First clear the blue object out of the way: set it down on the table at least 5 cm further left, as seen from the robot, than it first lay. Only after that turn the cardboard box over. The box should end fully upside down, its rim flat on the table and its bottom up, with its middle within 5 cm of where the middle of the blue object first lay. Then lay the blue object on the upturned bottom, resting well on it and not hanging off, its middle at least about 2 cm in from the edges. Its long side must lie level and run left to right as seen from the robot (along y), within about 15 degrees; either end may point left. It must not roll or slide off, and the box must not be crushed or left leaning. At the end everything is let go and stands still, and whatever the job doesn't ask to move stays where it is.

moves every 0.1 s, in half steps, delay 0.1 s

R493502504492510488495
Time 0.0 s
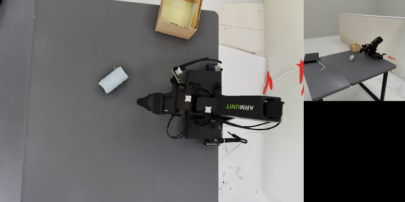C579 R510592259414549510550586511077

R484500513481520479495
R473498520471532466486
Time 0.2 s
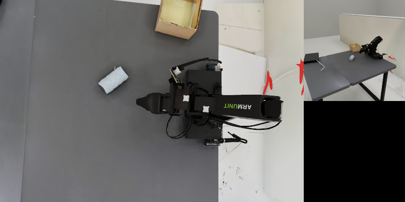C579 R509593259418556510557582507075

R468498523464542456488
R463496527463546455481
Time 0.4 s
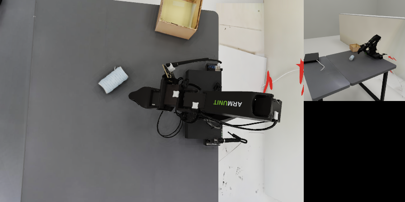C579 R507594261431571513570570490069

R461494528466546455486
R461494528469548456482
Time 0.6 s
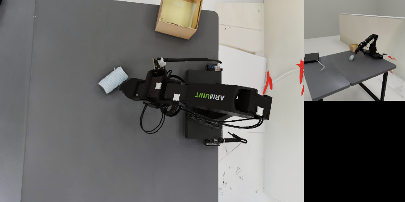C579 R505595263444582512578557475062

R459494529472550456488
R460492526476548459492
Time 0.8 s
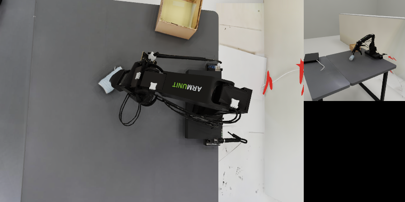C579 R501595265469595508582531451051

R460492526478548459500
R468494523485538469500
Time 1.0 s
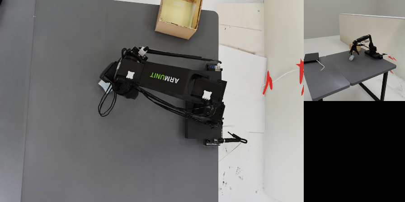C579 R498595267486599504577513438046

R475494521489530476500
R483494514496518491500
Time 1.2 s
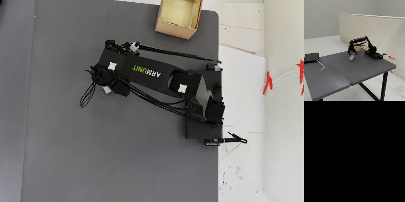C579 R496595269499600499572500430045

R489492509502510503500
R498494504501506502500
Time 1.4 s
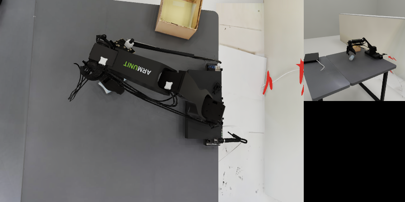C579 R494595270501600499569498427045

R501498504
R501498504
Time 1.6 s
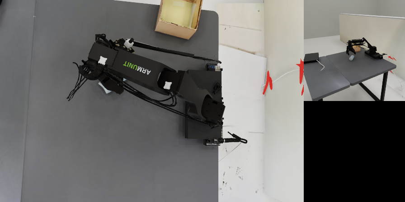C579 R494595270501600499569498427045

R499498503
hold
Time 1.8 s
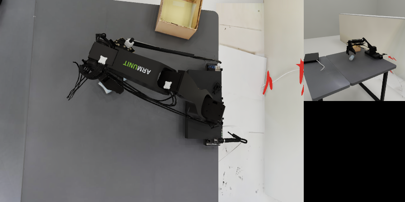C579 R494595270501600499568498427045

hold
hold
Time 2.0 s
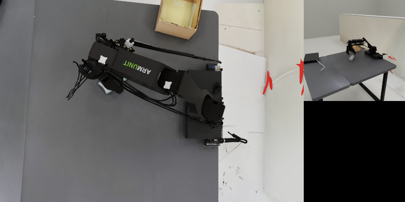C579 R494595270501600499567499426045

hold
R500512500
R500526500
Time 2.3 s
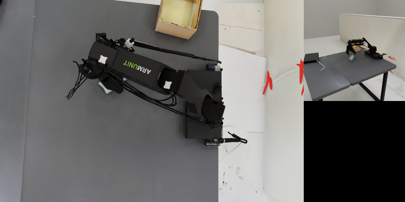C579 R494595270500600499567499426045

R503536498
R504538499
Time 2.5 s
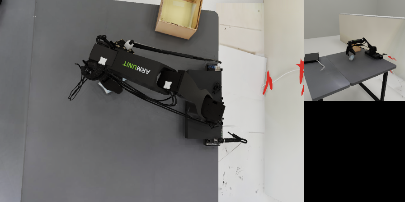C579 R493596270499600499567500426045

R506530498
R503520498
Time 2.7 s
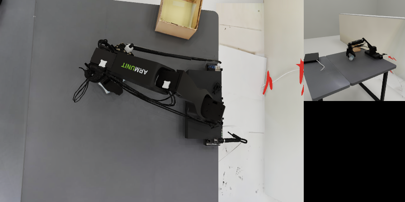C579 R494601270499600499567500426045

R502512499499500498460
R502506499499500498460
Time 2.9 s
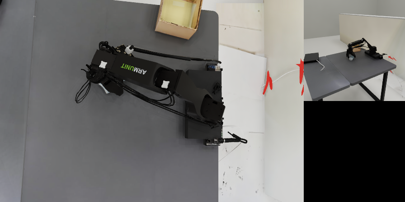C579 R494602270500600499567499426042

R502502499500500500462
R502502499500498500479
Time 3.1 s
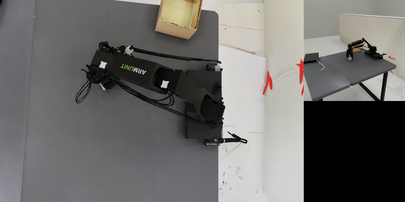C579 R494602270500600499567499426021

R502502499500498500481
R502502499499500498481
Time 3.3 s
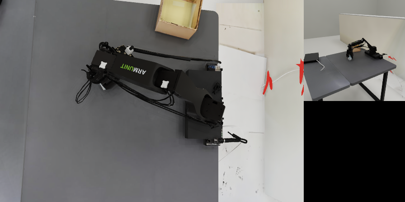C579 R494603270500600499567499426020

R502502499500500500481
hold
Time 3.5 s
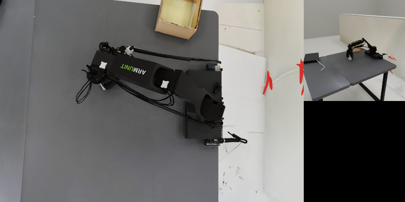C579 R494603270500600499567499426020

hold
hold
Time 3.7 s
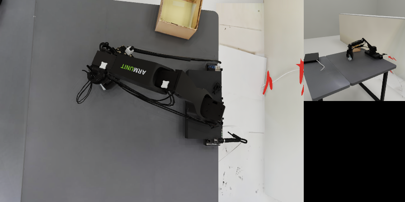C579 R494603270500600499567499426020

hold
R501486490500490500490
R500474481500482500490
